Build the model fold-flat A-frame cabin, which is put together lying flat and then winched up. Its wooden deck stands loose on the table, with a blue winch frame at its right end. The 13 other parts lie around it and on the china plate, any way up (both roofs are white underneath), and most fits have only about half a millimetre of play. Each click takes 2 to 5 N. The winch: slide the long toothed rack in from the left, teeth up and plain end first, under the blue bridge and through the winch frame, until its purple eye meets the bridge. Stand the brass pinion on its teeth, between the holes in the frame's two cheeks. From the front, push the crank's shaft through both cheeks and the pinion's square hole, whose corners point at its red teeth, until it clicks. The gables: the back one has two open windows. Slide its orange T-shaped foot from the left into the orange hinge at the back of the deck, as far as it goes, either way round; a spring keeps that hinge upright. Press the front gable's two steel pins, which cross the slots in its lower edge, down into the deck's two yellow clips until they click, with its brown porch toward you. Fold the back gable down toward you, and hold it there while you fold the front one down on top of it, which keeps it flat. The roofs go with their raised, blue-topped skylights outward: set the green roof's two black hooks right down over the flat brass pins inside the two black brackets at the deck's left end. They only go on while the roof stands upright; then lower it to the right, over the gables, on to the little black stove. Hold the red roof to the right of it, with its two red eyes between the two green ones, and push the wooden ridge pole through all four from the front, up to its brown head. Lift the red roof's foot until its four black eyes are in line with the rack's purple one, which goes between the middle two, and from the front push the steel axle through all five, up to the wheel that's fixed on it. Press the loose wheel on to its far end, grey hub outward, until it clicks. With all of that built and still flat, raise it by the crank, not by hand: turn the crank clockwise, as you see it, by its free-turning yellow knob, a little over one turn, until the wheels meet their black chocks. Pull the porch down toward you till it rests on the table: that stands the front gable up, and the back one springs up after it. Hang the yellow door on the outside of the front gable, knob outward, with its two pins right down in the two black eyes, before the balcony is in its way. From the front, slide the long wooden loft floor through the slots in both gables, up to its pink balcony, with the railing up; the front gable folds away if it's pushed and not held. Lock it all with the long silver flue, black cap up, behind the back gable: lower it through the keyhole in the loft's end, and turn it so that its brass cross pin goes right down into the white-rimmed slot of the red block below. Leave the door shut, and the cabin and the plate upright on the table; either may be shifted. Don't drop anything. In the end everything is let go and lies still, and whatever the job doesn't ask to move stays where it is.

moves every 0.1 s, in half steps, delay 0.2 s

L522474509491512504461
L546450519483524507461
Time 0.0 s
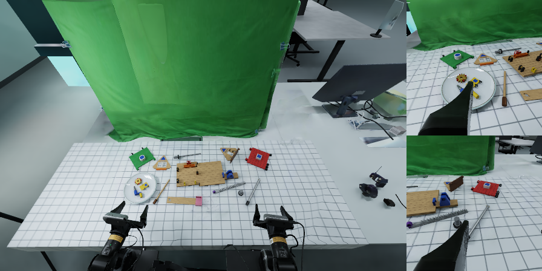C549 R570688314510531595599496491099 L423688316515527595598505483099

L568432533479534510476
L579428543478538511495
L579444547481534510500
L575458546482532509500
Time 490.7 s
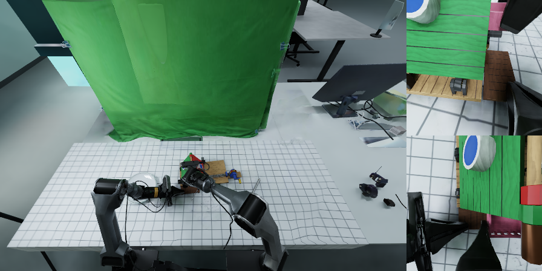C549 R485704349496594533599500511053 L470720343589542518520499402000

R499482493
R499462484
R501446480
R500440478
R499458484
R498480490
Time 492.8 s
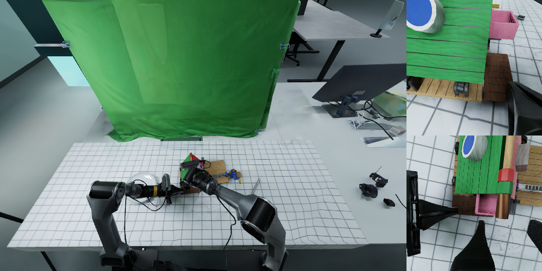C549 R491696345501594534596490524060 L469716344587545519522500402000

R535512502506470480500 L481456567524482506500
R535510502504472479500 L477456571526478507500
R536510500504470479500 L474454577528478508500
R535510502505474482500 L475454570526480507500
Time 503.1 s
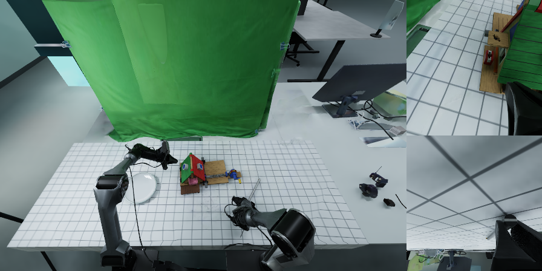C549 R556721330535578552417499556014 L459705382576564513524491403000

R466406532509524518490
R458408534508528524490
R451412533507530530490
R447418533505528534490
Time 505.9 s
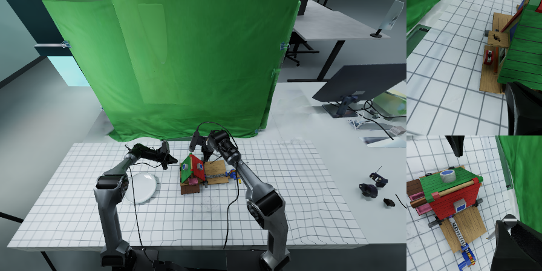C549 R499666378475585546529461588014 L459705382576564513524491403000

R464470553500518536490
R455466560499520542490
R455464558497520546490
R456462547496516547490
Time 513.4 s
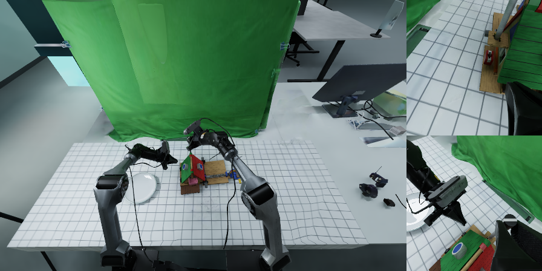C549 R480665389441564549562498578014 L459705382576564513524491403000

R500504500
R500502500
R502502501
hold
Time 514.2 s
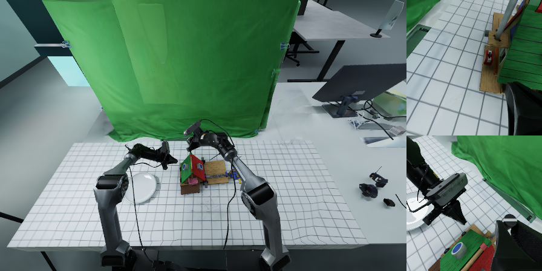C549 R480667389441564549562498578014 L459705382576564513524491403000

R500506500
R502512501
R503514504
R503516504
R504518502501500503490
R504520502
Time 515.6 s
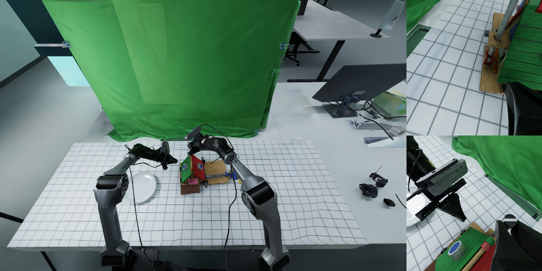C549 R480675389439564548561499579014 L459705382576564513524491403000

R504502502
R504500502
R504500502
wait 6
R500502500
R500504500
R500506500
R500508500
R500510500
R502510501
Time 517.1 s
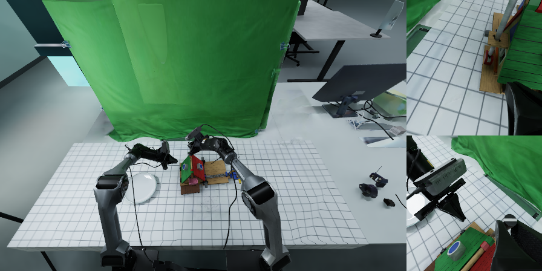C549 R480676389439563548561500579014 L459705382576564513524491403000

R502510501
R501510503
R499508502
R500506500
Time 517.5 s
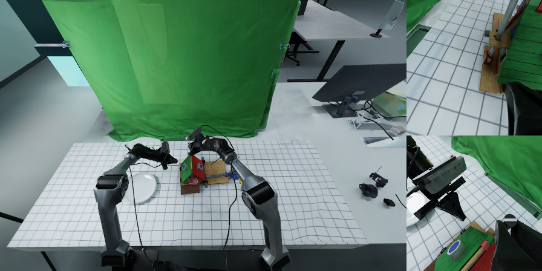C549 R480677389439564547562500579014 L459705382576564513524491403000

R500506500
R500504500
R500504500
hold
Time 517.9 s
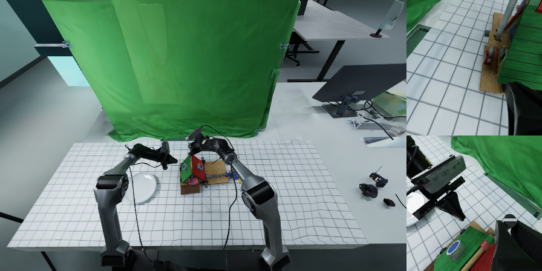C549 R480677389439564548562500579014 L459705382576564513524491403000

hold
hold
hold
R498500499500510500490
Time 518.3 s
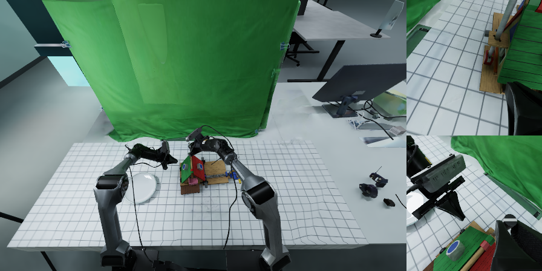C549 R480677389439563548562500579014 L459705382576564513524491403000

R496500498500520500490
R498498499499528502490
R498498499500528500490
R500498500500530500490
R500498500500530500490
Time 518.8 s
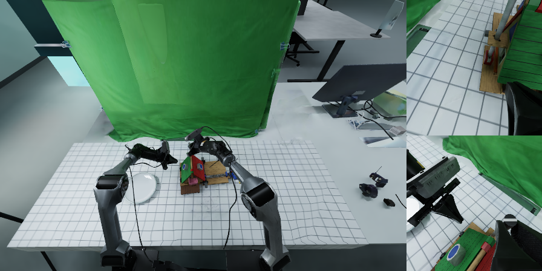C549 R480678389444563554570500572014 L459705382576564513524491403000

R501498498500530500490
R501498498500530500490
R501500498500532500490
R501500498500532500490
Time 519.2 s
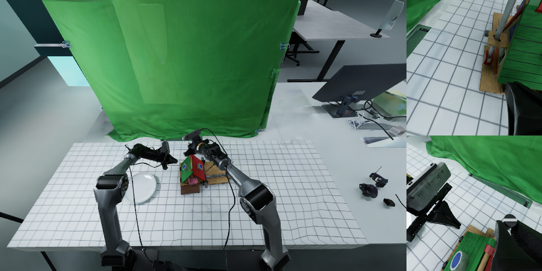C549 R480678389454564562581500559014 L459705382576564513524491403000

R501500498500532500490
R503500499499532502490
R502500501497532501490
R502500501498532499490
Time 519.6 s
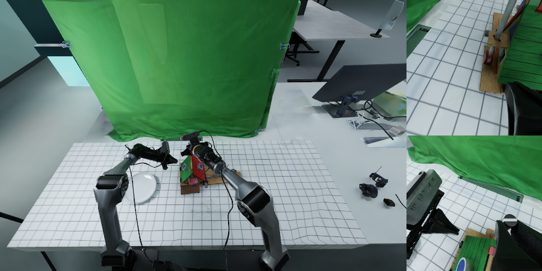C549 R480678389466563569590500545014 L459705382576564513524491403000

R502500501498534499490
R503500499500534500490
R504498500500534500490
R504498500500534500490
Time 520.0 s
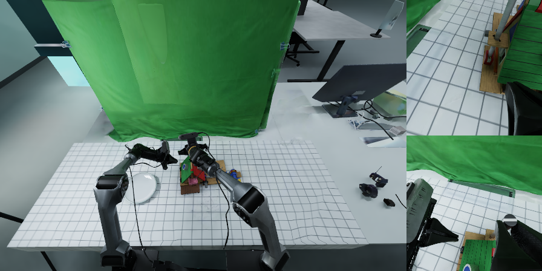C549 R480678389478564574596500529014 L459705382576564513524491403000

R504498500500524500490
R504496500500514500490
R503494499501508498490
R503492499
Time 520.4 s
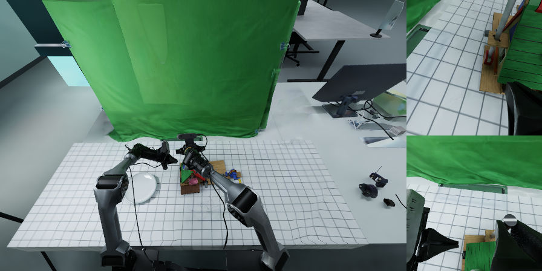C549 R480678389488564576599500515014 L459705382576564513524491403000

R503492499
R504492497
R503492499
R503494499
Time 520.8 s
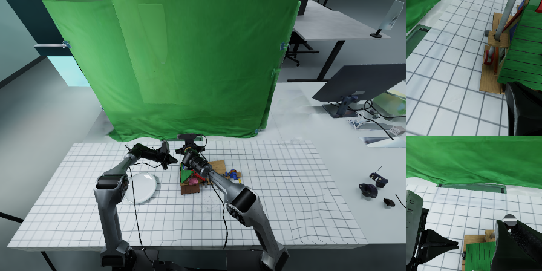C549 R480679389490564576599500513014 L459705382576564513524491403000

R503496499
hold
hold
R502504501
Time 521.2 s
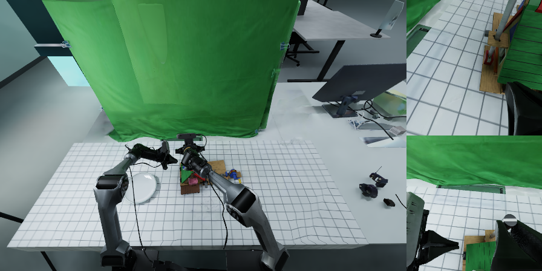C549 R480678389491564576599500512014 L459705382576564513524491403000

R500506500
R500508500
R500512500
R502514501
R500516500
R500518500
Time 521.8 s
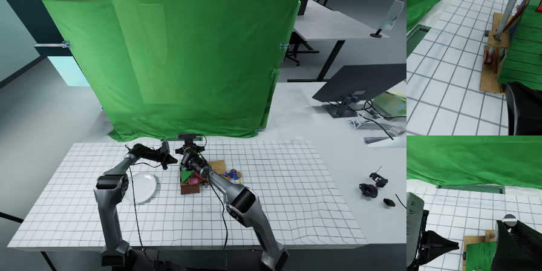C549 R480678389491564577599500511014 L459705382576564513524491403000

R500518500
R500518500
R498518499
R498516499
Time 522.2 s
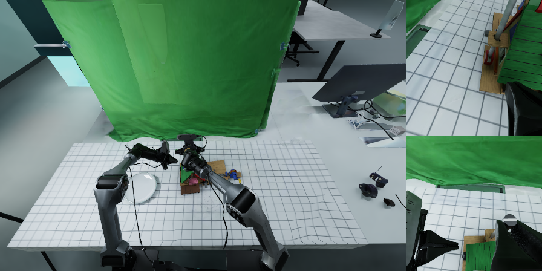C549 R480679389491563577599500511014 L459705382576564513524491403000

R497512501
R499512502
R500510500
R498512499
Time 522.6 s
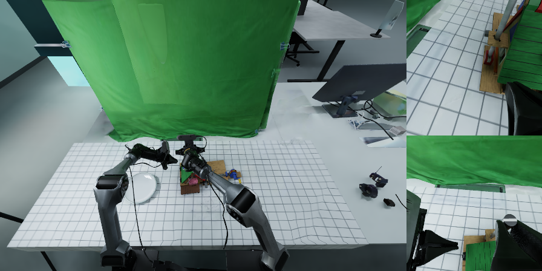C549 R480680389491563577599500511014 L459705382576564513524491403000

R498512499
R500510500
R500506500
R498506499
R498506499
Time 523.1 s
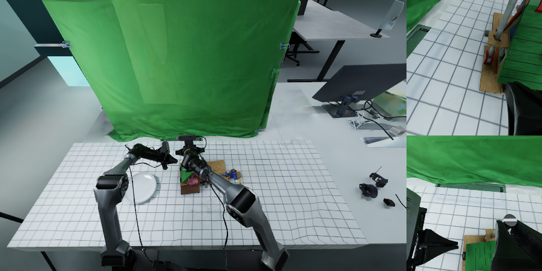C549 R480680389491563577599500512014 L459705382576564513524491403000

R498506499
R498504499
R498504499
R498506499
R500504500
R500504500
R500504500
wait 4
R500504500499500502517
R500502500499500502517
R500502500499500502512
R499486502
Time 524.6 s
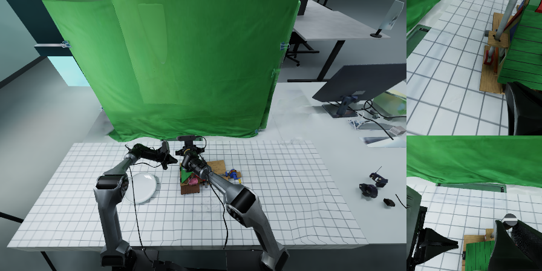C549 R480682389491564576599499513023 L459705382576564513524491403000

R500478504504500505500
R500478504505500503500
R500480504
R501482503
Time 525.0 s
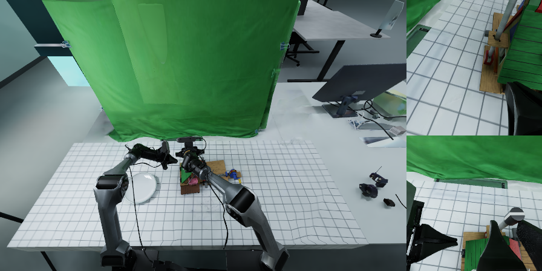C549 R480684388491565575599499513030 L459705382576564513524491403000

R501484503
R501488503
R501492503
hold
